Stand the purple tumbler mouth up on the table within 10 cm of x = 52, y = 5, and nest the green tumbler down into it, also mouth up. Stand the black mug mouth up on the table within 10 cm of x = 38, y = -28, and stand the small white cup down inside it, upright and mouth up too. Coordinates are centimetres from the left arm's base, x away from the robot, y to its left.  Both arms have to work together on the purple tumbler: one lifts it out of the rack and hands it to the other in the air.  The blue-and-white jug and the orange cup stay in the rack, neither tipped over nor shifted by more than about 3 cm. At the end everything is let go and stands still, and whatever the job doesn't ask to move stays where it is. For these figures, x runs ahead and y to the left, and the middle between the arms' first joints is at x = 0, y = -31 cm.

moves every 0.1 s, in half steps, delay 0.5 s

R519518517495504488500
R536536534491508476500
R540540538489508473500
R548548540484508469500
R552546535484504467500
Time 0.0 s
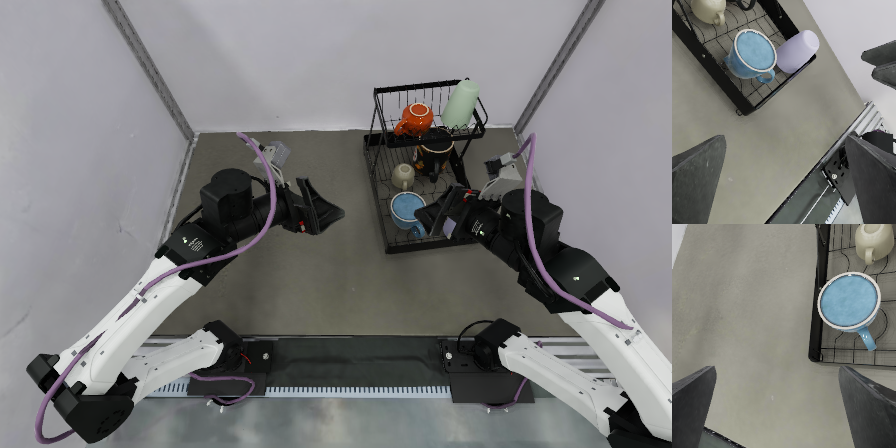C561 R543642339460539583587544521086 L492634337576525560561443445086

R552536533488504471500
R558532531486502471500
R560528529486502471500
R562526529487502473500
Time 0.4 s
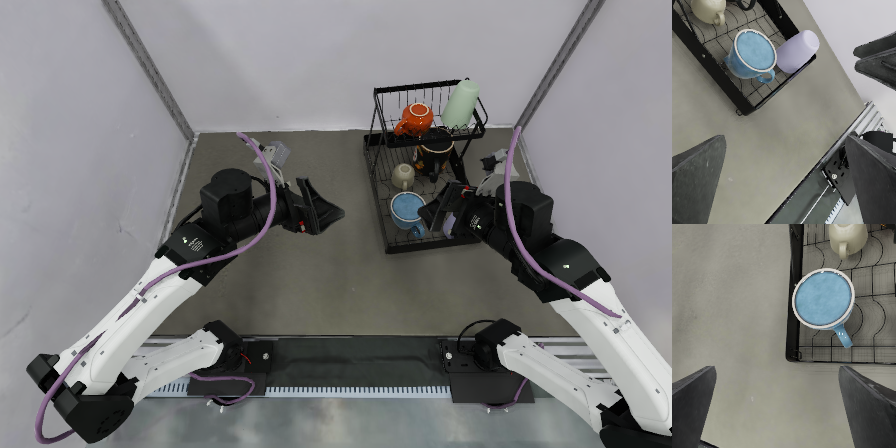C561 R548650344469549581593535514086 L492634337576525560561443445086

R565528525485500473500
R565526521483498475500
R565522519483498477500
R547508516489498483500
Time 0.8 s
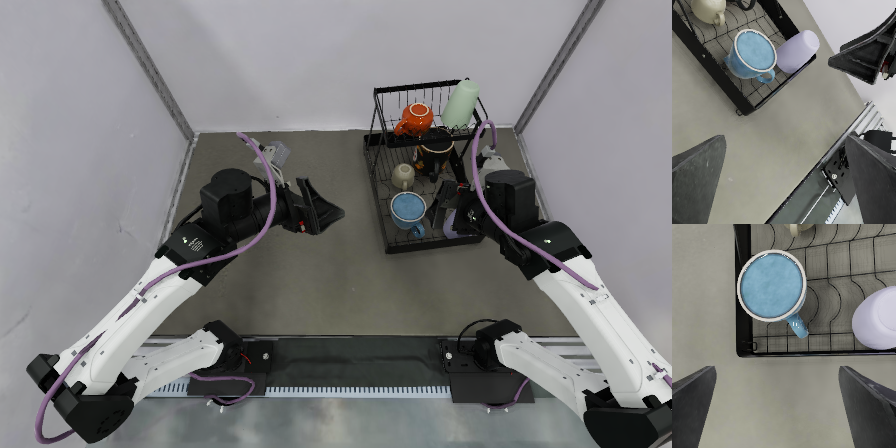C561 R556661349481563575598521506086 L492634337576525560561443445086

R539502512491496486500
R533496510494496490500
R533496510495498490500
R529496511496498492500
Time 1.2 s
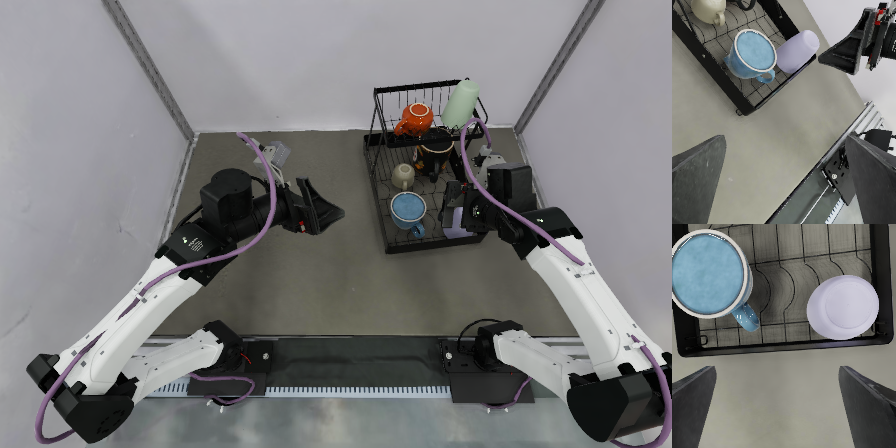C561 R567670351492574567600509502086 L492634337576525560561443445086

R522494509498498494500
R520492509498498494500
R520490509498500496500
R514486509
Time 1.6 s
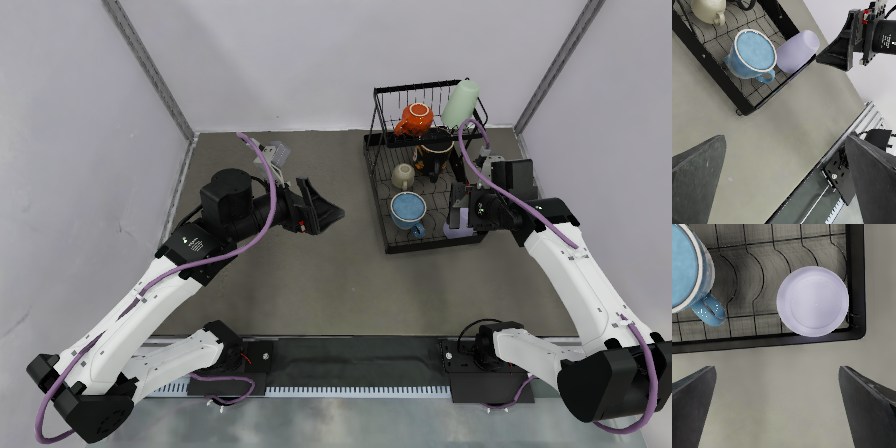C561 R573674352497579561600503502086 L492634337576525560561443445086

R512486507500500498500
R512486507500500498500
R510486507
R508484510
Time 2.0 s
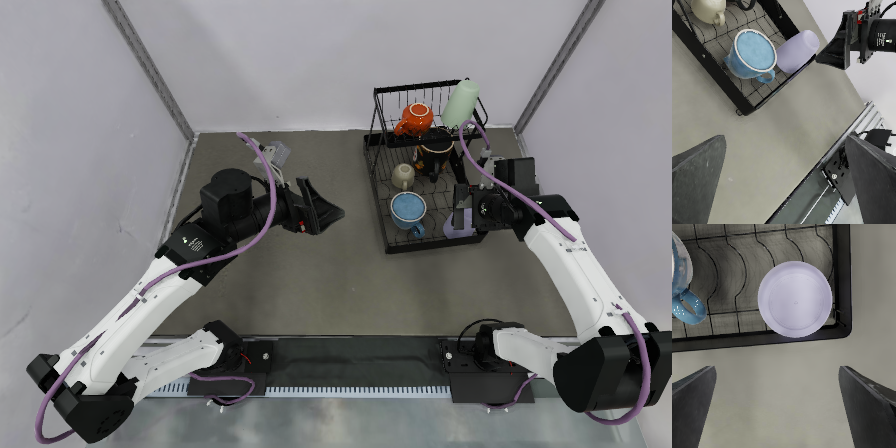C561 R576677352499582557600499503086 L492634337576525560561443445086

R506480510
R505478510
R505478510
R505478510
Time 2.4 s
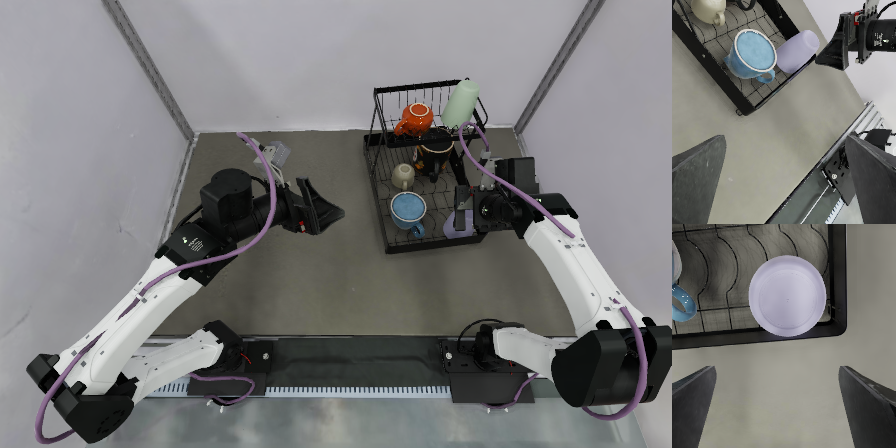C561 R577679351500583555600499503086 L492634337576525560561443445086

R505480510
R502488506
hold
hold
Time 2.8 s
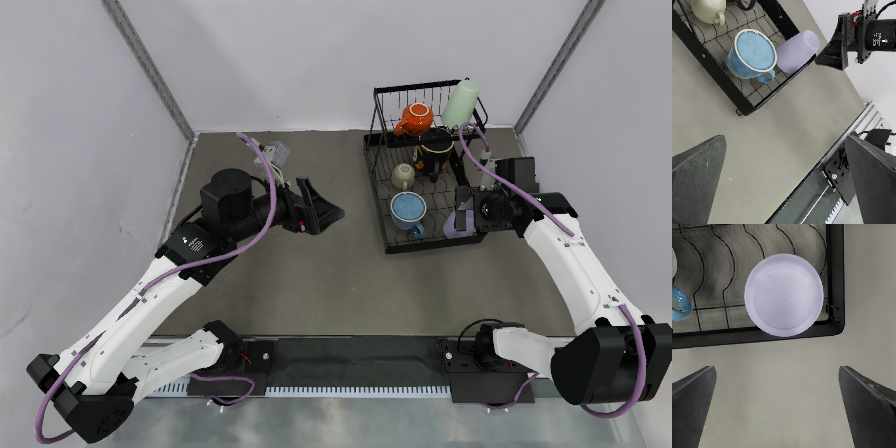C561 R577679351500584555600498503086 L492634337576525560561443445086

hold
hold
hold
R501526516
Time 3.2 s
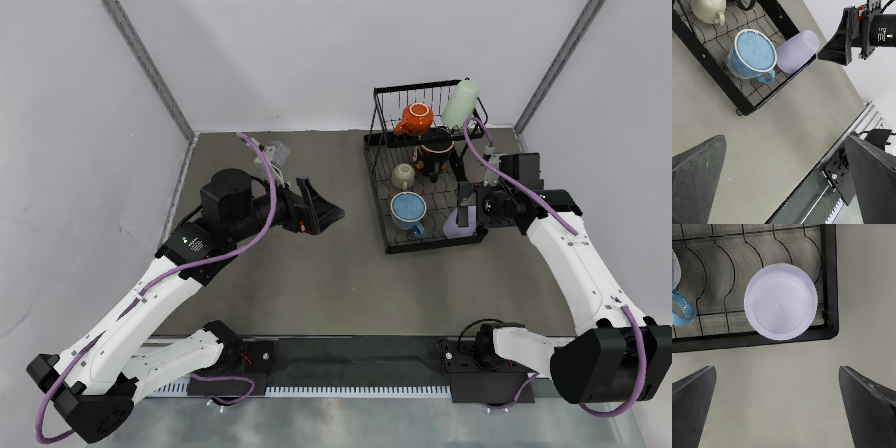C561 R578676353500582557600498503086 L492634337576525560561443445086

R500550532
R500552534
R500568538
R502572538
R502570540506502500500
R500566540
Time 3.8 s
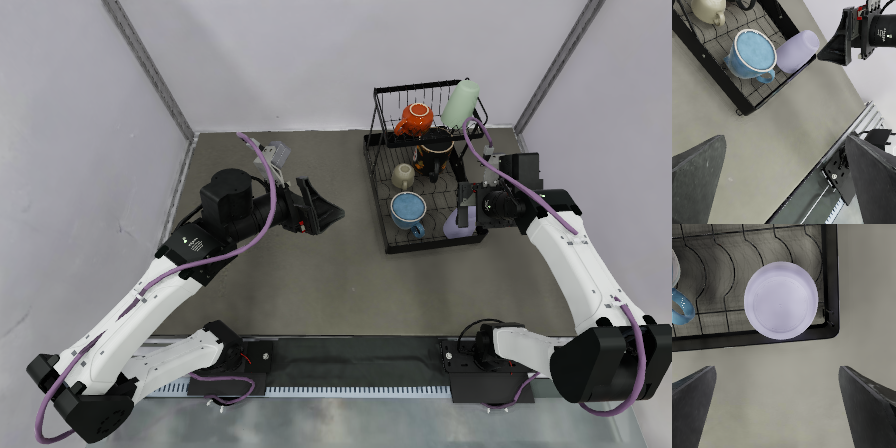C561 R578677354500583556600499503086 L492634337576525560561443445086

R500546532508500500500
R499530526508500500500
R499520514506500500500
R500520502
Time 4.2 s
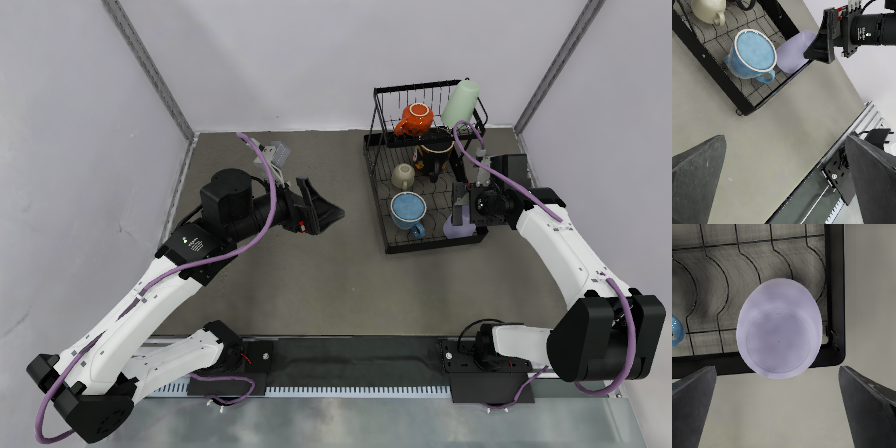C561 R578687359500584554600499502086 L492634337576525560561443445086

R500522496500500500461
R500522494498500500461
R500522494498500500471
R500522494498500500486
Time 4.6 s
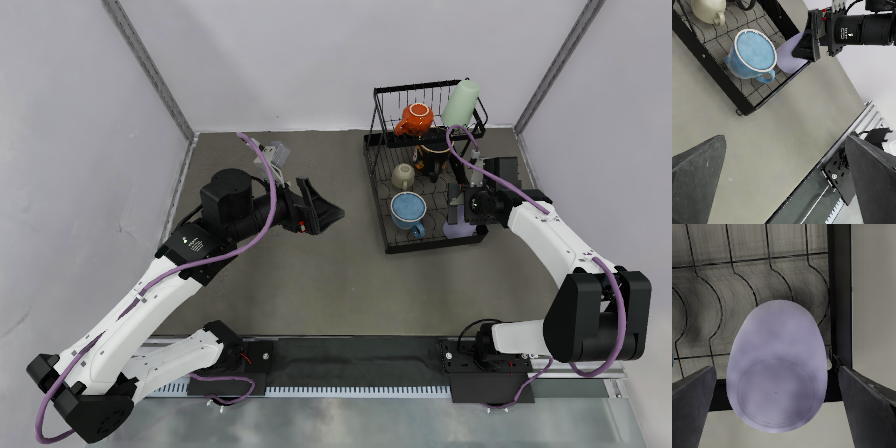C561 R578691363500583556600499502086 L492634337576525560561443445086

R496506504500500500486
R495492512502500500486
R491462518
R489434523
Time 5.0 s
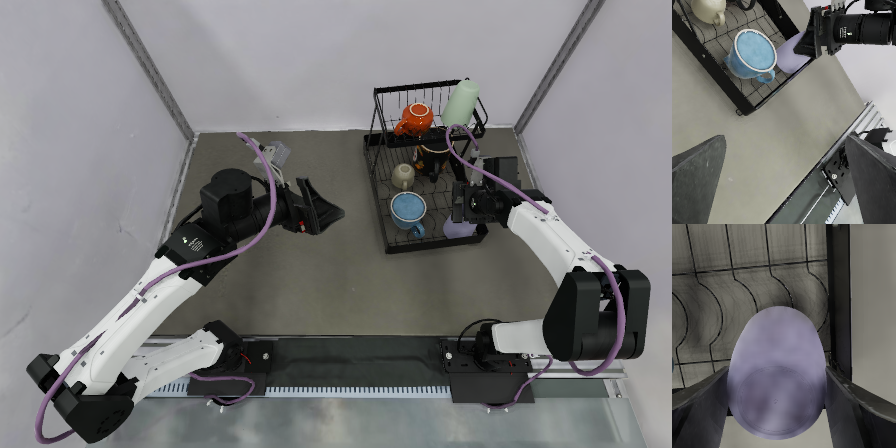C561 R578691364500582557600498502061 L492634337576525560561443445086

R491434518
R491422512504502504490 L500498502
R490424501502504506490 L502498504500500498500
R490434495500504508490 L502498504
R483428511509506520490 L507500512493498488500
R475434519516508531490 L511500521487496481500
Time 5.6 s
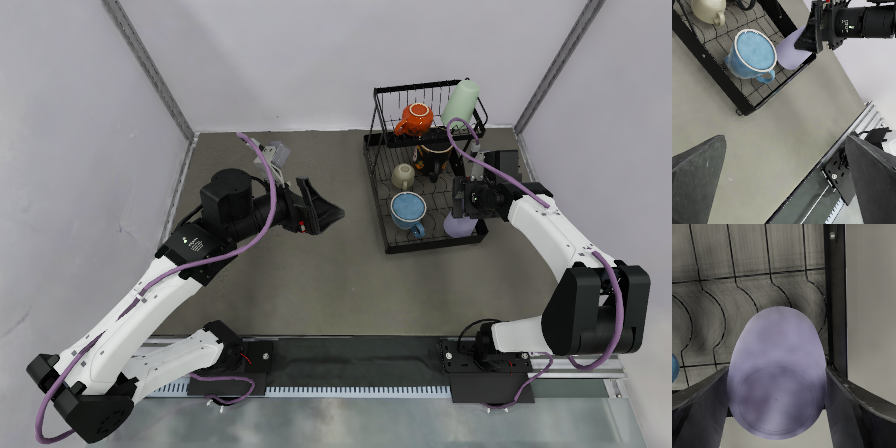C561 R578684368500581558600499502061 L492634337576525560561443445086

R461440524518510543490 L516500531481496471492
R455440528523512551490 L520496533478498463492
R442438533527512557490 L522490531478500459490
R430430538531510561490 L521484529478500455500
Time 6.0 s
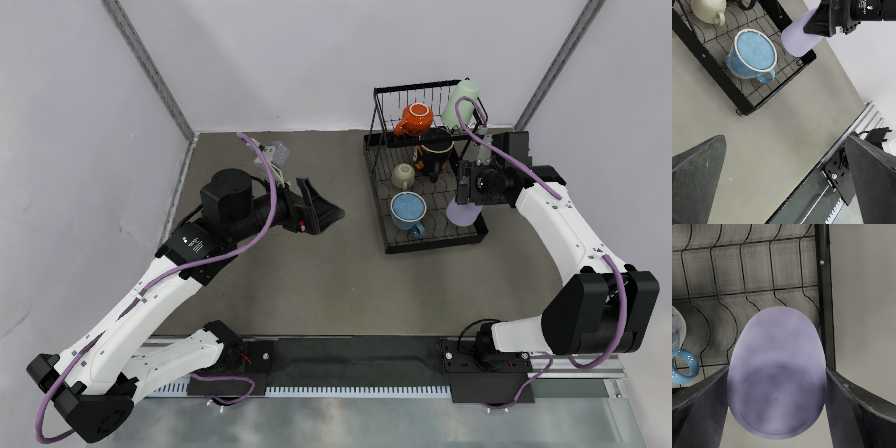C561 R577675369498580560600501502061 L492634337576525560561443446086

R420432534531508563490 L519478527478502453493
R413440526529506565490 L517476527478502453500
R407448517525502565490 L511478525478504453493
R405446513523498567490 L509478524478504453500
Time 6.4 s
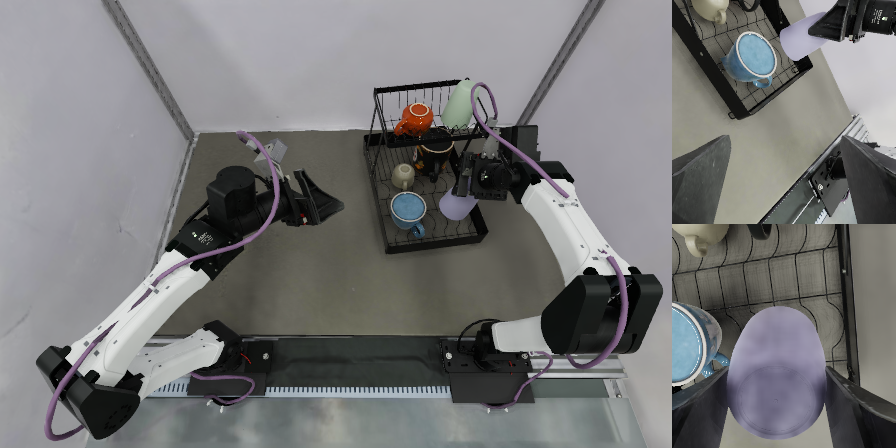C561 R572671372487576563598520497061 L492638343575524562557430457077

R396438505521494567490 L505480522476506453493
R396432499521490567490 L501480520476506453500
R397428489519488567490 L499480516476508455493
R399428481517484567490 L495482514478508455500
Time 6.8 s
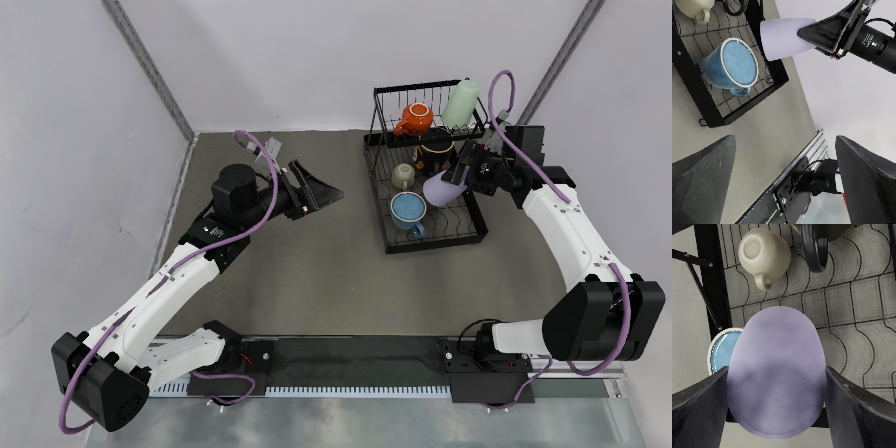C561 R563665376472564572589545495061 L493639348577518562544416470070

R401428473515482567490 L493482510478510457493
R400428465513480565490 L490484508478510457500
R402432455511476566490 L502480504482510463495
R407432447509474564490 L514476499486510469500
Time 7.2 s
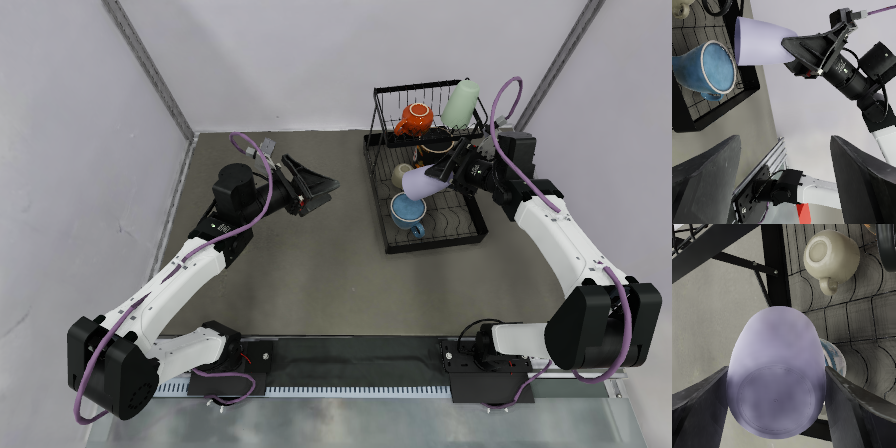C561 R551661376455550574573568499061 L492640353578512562527405484063

R432438457510478548490 L518474495495510478500
R442440457508480542490 L522472493499508486500
R450444456510480538490 L526476491503508490500
R452454452508480534490 L528478491504508494500
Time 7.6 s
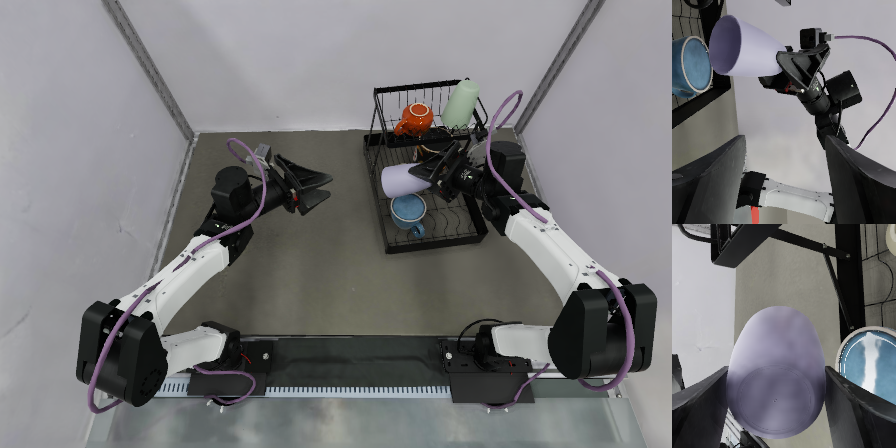C561 R538657373438534571551586503061 L490641357579506561509400498056

R458464454506480530490 L524478497506506496500
R464464460505484526490 L516480499506502496500
R470466463507486522490 L512478501506502496500
R474472465505488518490 L510476501506502496500
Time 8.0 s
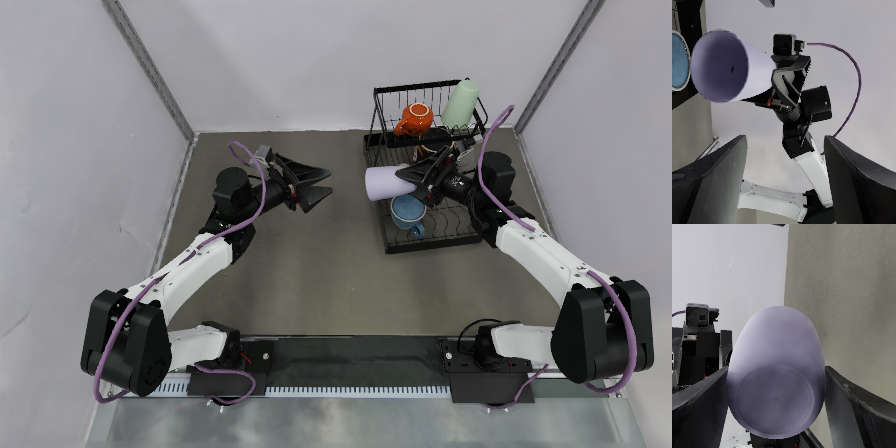C561 R529652368427521565532595506061 L491639358580502559501400502054

R476476467505488516490 L508478502506500498500
R478478469505488516490 L508480502506500498500
R478482469505488516490 L508480500506500498500
R481484471503490514490 L506480500506502498500
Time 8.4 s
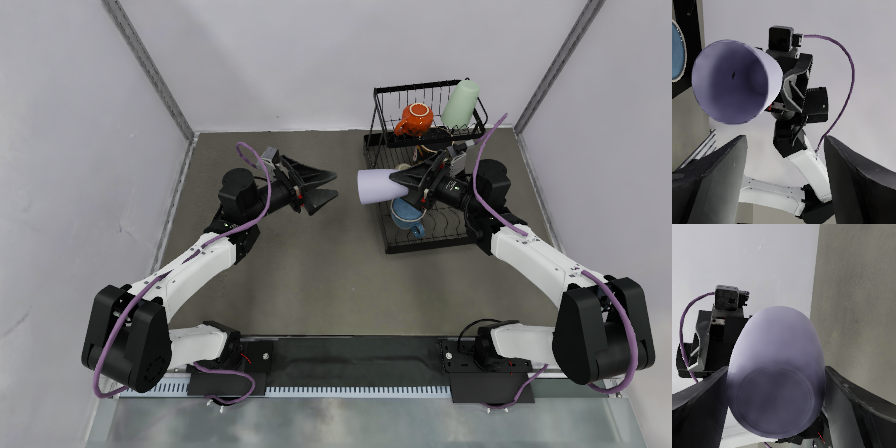C561 R524650363421512559520598507061 L494640357582503557501400503054

R483488475503492510490 L506482500506502498500
R487490481502494508490 L506480500506502498500
R491492482504496506490 L506480500506502498500
R491494484504496504490 L506480500506502498500
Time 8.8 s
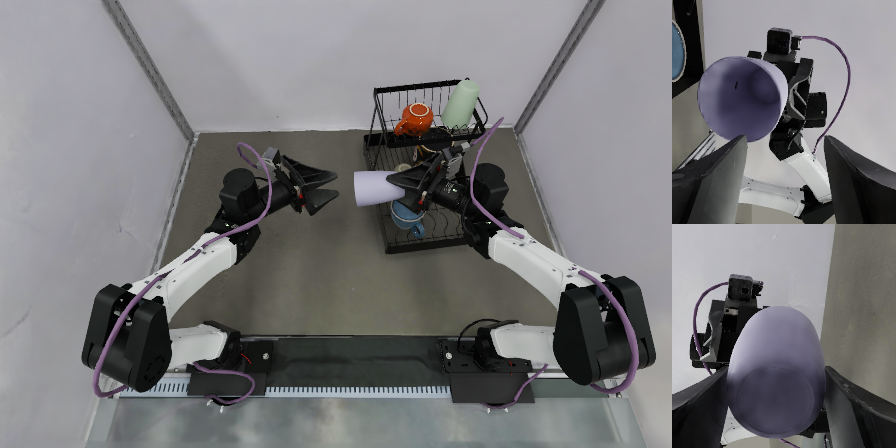C561 R523648361418508557515599507061 L494640357582503558501400504054

R491494484504496504490 L506480500506502498500
R491494486504496504490 L506482502506500498500
R493494486 L506482502506500498500
R497494490 L504484502506500498500
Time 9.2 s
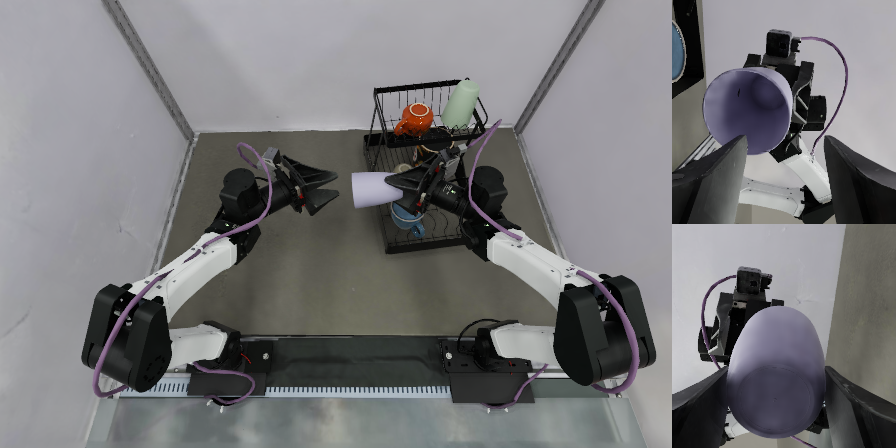C561 R522647360417506555512599508061 L494640357582503558501400504054

R500492496 L500488502
R500492498 L498494502
R500492498
R500494498
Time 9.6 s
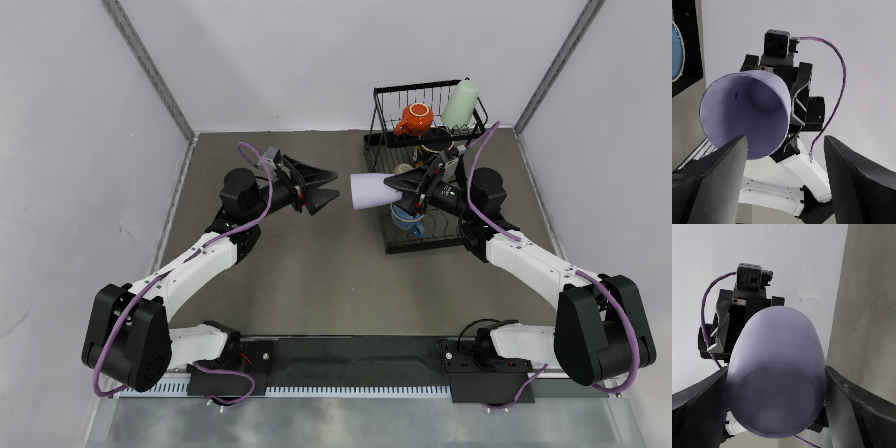C561 R521648359416505554511599508061 L494639357582502557500400503054

hold
hold
hold
hold
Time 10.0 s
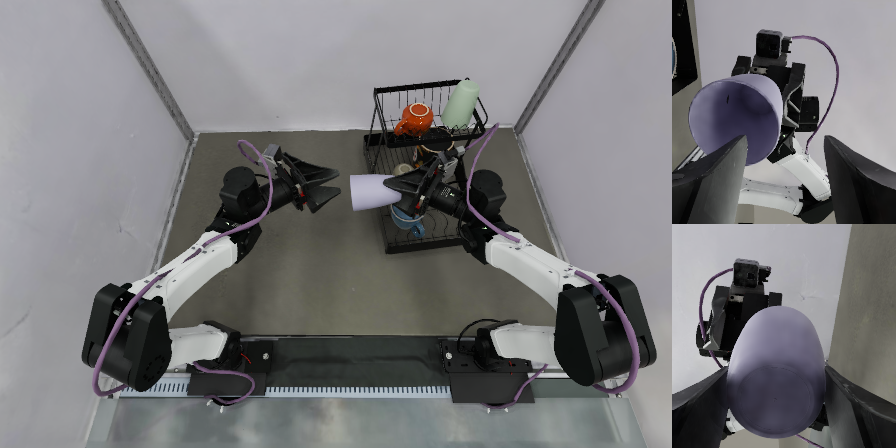C561 R521647358416504554511599509061 L495638357582500557500400501054

hold
L526498503502502498500
L552494503504504496500
L568492503504504496500
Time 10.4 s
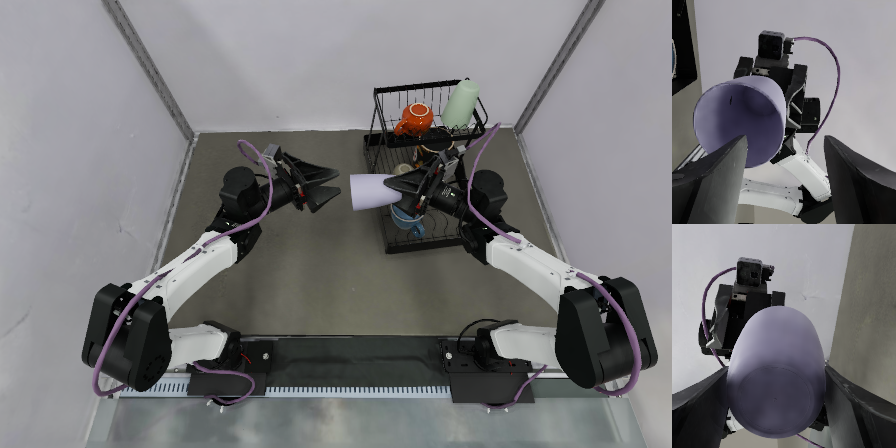C561 R521646358416503554510599510061 L495638357582500557500400501054

L568492501
L546488504
L532488506502496496500
L516496505498496498500
L510506501
L506506500498498500460
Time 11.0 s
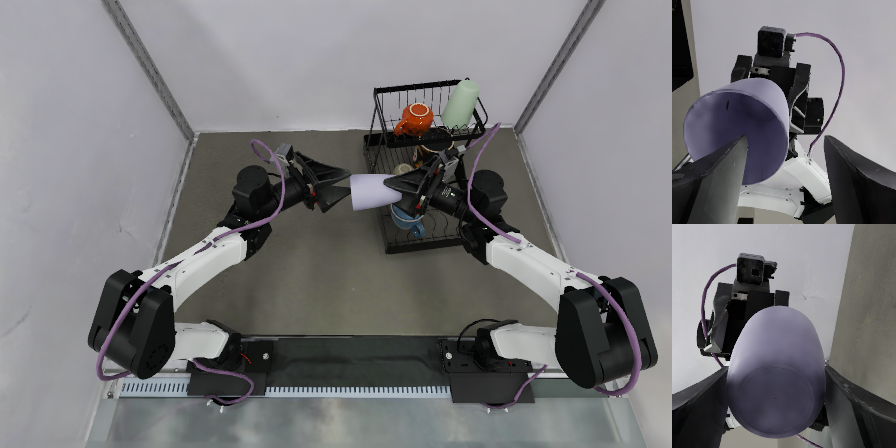C561 R521646358416503554510599510061 L504638357584499554499400500054

L506506498498500500460
L506506496498500500460
L506504496498500500484
L506504496498500500490
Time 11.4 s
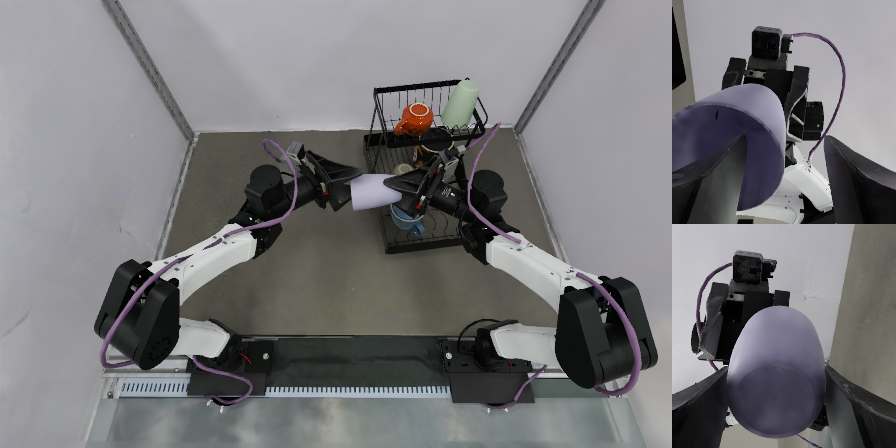C561 R521646358416503554510599510061 L507638358583499556498400500049

L506498494
L506498494
L506498494
R500502500498500500524 L506498494
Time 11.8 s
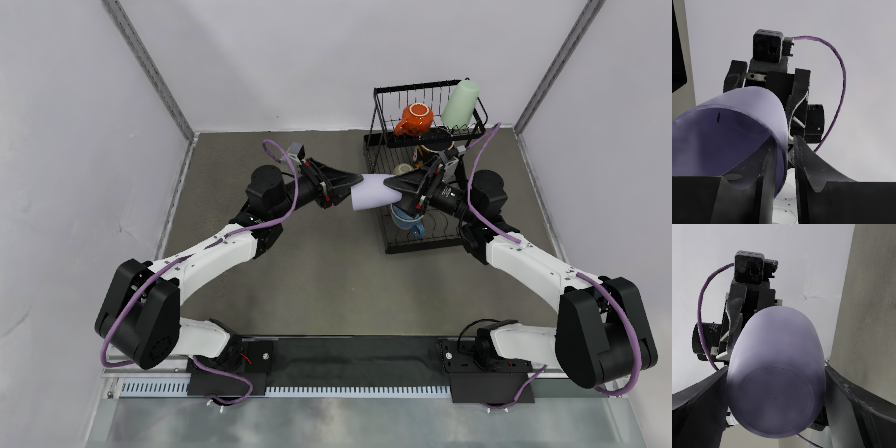C561 R521646358416503554510599510061 L507639358583500556499400501005

R502502498498498500525 L506498494
R506500494500498500522 L500498494
R514494491 L486498501
R538490490 L464500510502498502496
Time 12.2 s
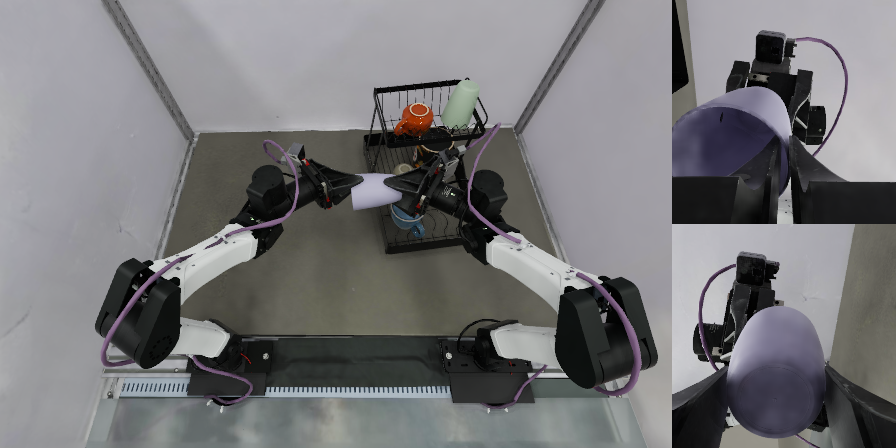C561 R521646358416503555510599510061 L507639358582500557499400501005

R559488485504502500500 L449502513504496504496
R576478504508508496500 L442510537505490512496
R579476522511512489500 L447518557507484522496
R559484525507508488500 L463526552505488524496
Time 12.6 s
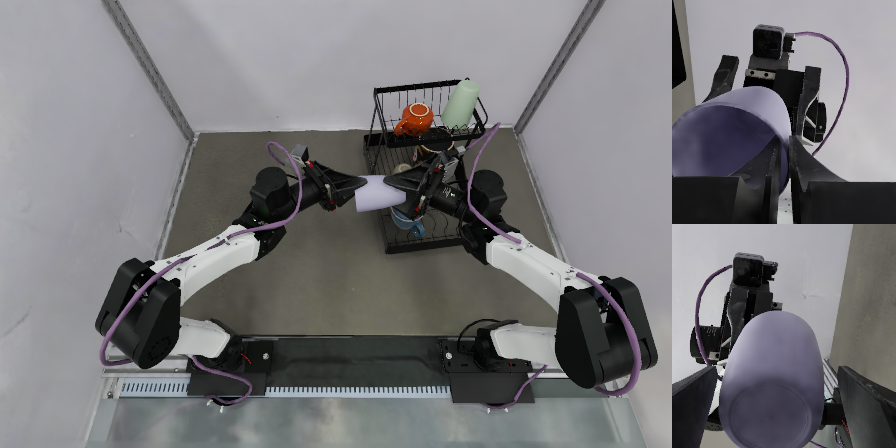C561 R521647357415504553510599509084 L509639357583500556499400501004

R550474544511510483500 L469528560506486530496
R549464556517514479500 L467534568504484532496
R554462569519518477500 L464546578502480536496
R545478558515516481500 L467542562502484530496
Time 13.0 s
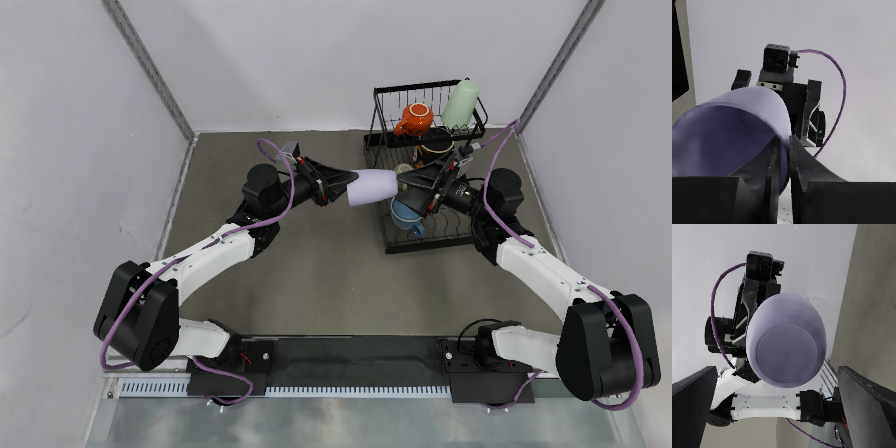C561 R530643358417503556511599511084 L503639362580500561500400500004

R547486560513518477500 L461546562500482534496
R551486565513520475500 L457546562500482536496
R560476579515524471500 L452546573500480540496
R570470587518528469500 L442550577500480542496
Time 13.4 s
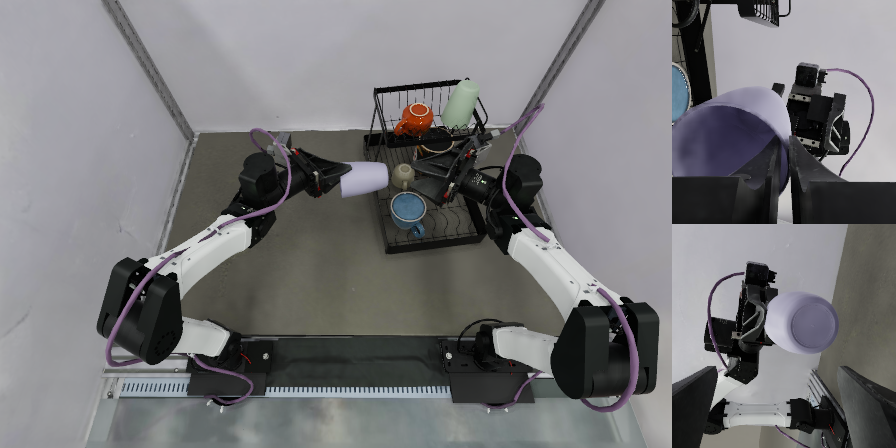C561 R536637364421505561519597517084 L500640369576506565511401497004

R572476586516528465500 L436558573498480546496
R572486580514528465500 L435560565496482544496
R574488580514528463500 L431560562496484546496
R578492578512528461500 L427560558494486548496
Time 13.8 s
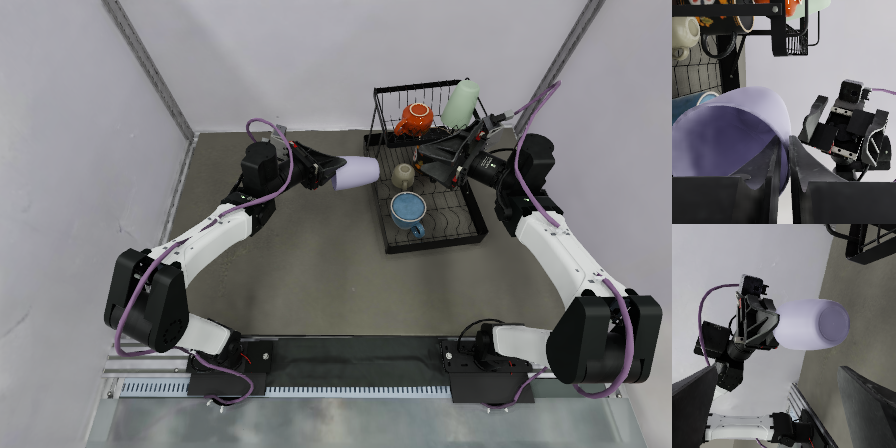C561 R542633372425508566529593522084 L497644377569515571524403498004

R574494572512526463500 L429556554494486546496
R580494572512526459500 L422560550492488548496
R584498572510526457500 L416562546491488551496
R577498562508524462500 L424558538490492547496
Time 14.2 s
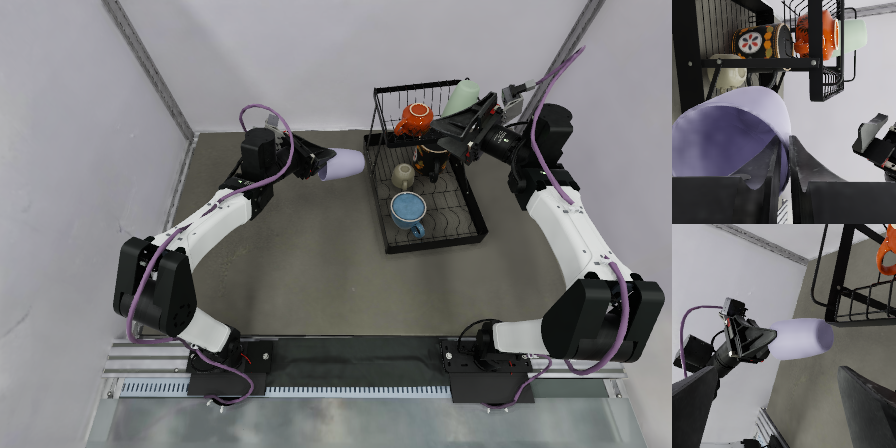C561 R549628383434512574544586526084 L491650387558526577541409500004

R581500562508524458500 L416560534486492549496
R585504560508524456500 L407560531485492551496
R575504554506520460500 L417552524486494545496
R579510554506522458500 L409556521484496547496
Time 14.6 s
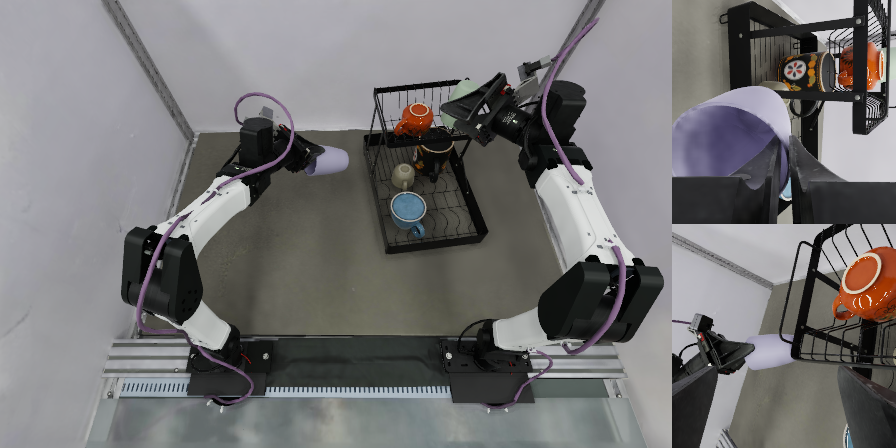C561 R557626393443518580560576526084 L484655395547538580557418504004

R581516552504522454500 L403560517480498549496
R570514544502520460500 L415552512482498543496
R568524545502520456500 L406552509478500547496
R564536543502520452500 L400554501476500549496
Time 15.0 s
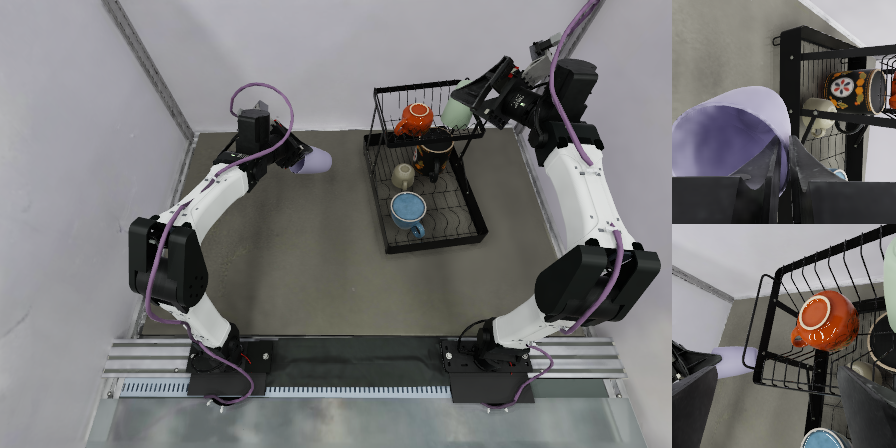C561 R566624402454523586575562524084 L475661401535548580572431510004

R554532535502518458500 L414546498478502543496
R542548538500518456500 L402548493474502545496
R532560536500516456500 L395552487470504548496
R522548531500512462500 L409544487474504539496
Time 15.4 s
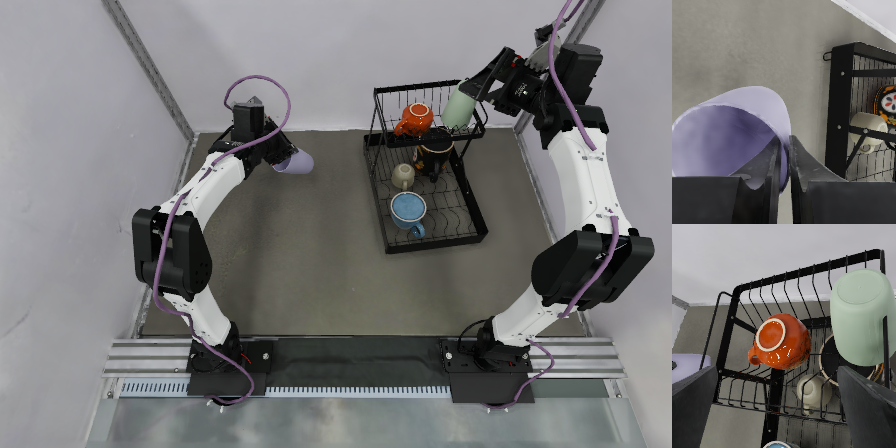C561 R573626409464529589586548519084 L465666404524558578583446515004

R517544525500510470500 L401546481470506542496
R521542521499510476500 L399546473466506542496
R523536519499510482500 L411536476470508538496
R519530517499508486500 L412534472470508536496
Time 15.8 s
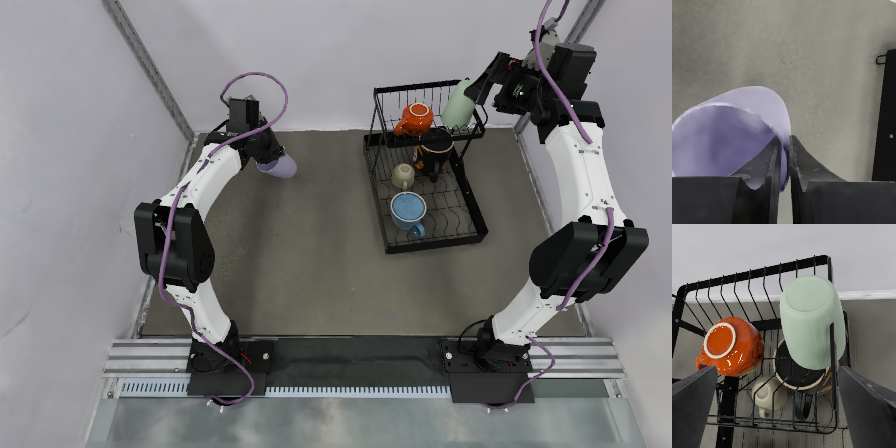C561 R578633413476536590594530513084 L455670406513567573592464517004

R517524515499506490500 L420534466470508532496
R515522511500506494500 L426530466471508529496
R513520511500506496500 L430528469473506525496
R512520509500504496500 L440524471475504521496
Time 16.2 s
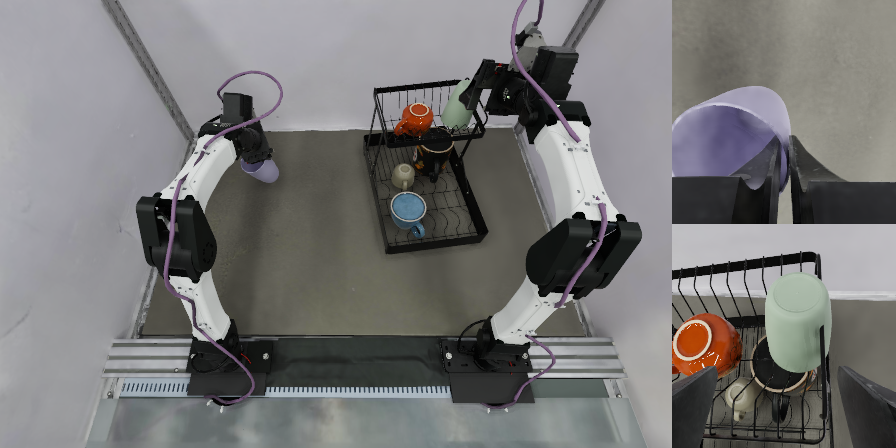C561 R578637415482539590597520511084 L445674407502574567597481518004

R510516509 L447522473477504517496
R506510510 L453522472479504515496
R506502506 L454524470479502513496
R504496504 L454524470479502513496
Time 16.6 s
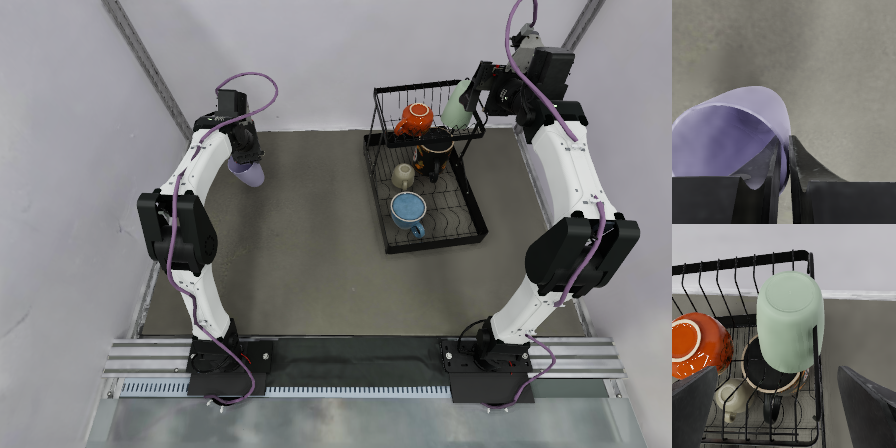C561 R579638415484540590598517510084 L437677405495579561599494516004

R502494500 L455524472479502513496
R502494500 L457520474481502511496
R500496498 L463518476482500509496
L469514478486500507496
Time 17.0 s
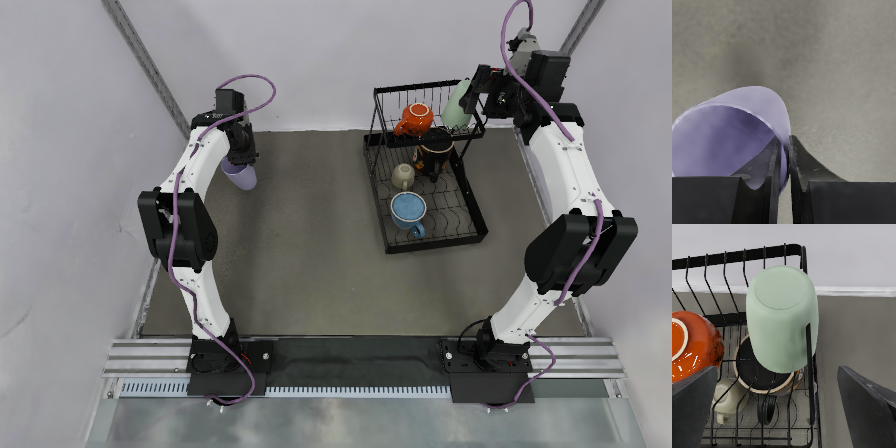C561 R580641416486541590598516509084 L434678404491582557599501514004

L471512479486500507496
L473512481488500505496
L473512481488500505496
L477512483490498505496
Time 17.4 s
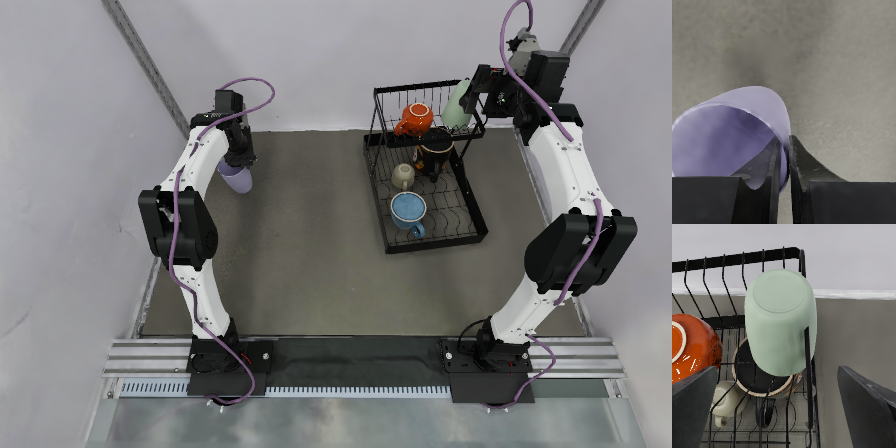C561 R580640416486540591598515509084 L432679403489584554599505513004

L483510487492500502496
L494506492
hold
hold
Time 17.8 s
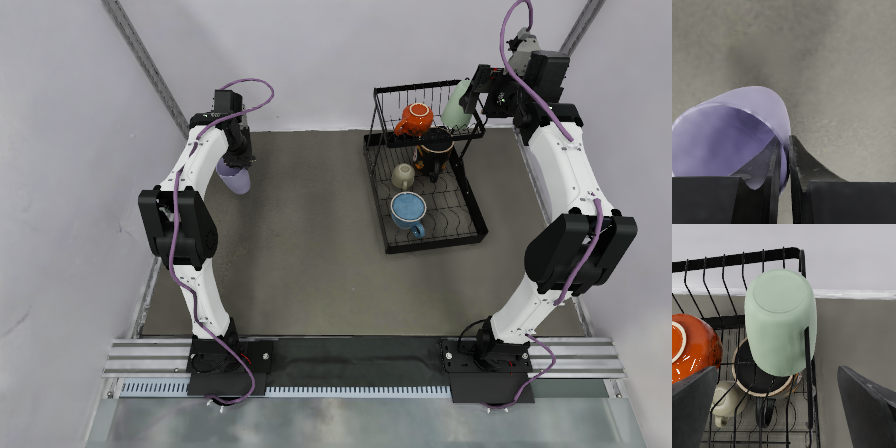C561 R580640416486540591598515509084 L429680401488585552599507513004

L504498502
L504498504
L504498504
L504498504
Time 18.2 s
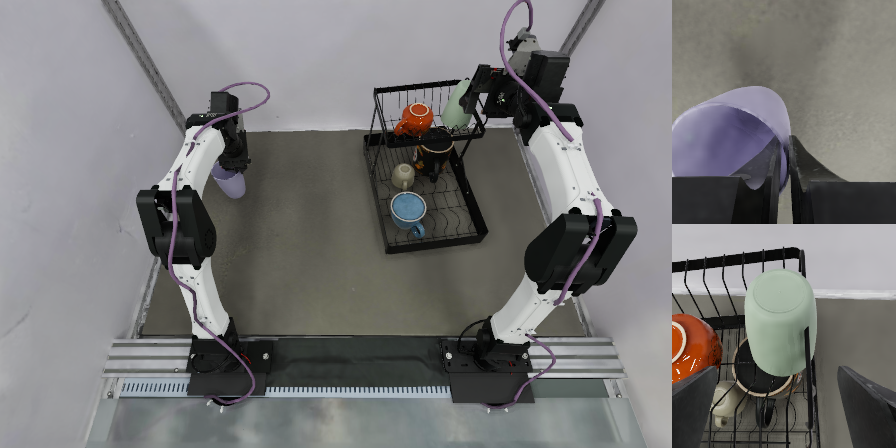C561 R580640416486540591598515509084 L428681400486586549599508513004

hold
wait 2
R497504528496500498500 L500520504502498500496
R493512556494500494500 L500538508506498500496
R493510556494500496500 L500538506
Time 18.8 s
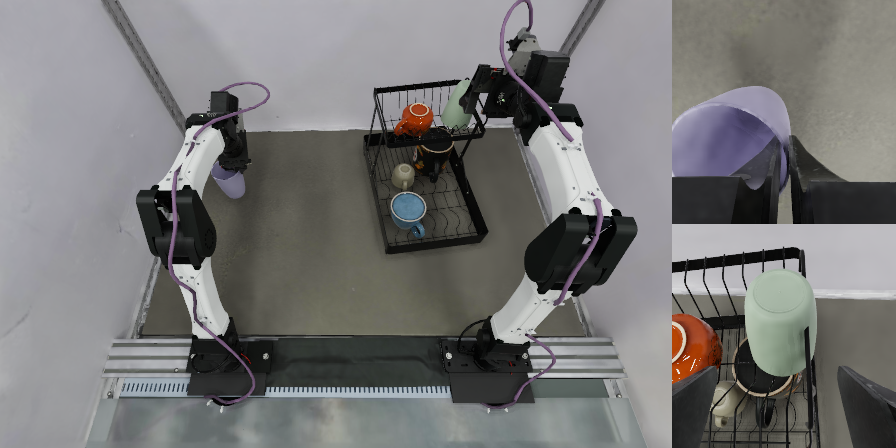C561 R580640416486540591598515509084 L428681400486586549599508513004

R489528561492500494500 L498552502
R487542551488498495500 L498548504
R489530553492498496500 L498542506
R491526551494498496500 L500540502
R492526532494500498500 L500526500
R493520520 L500518498500498500496
R495514510 L500514496500498500520
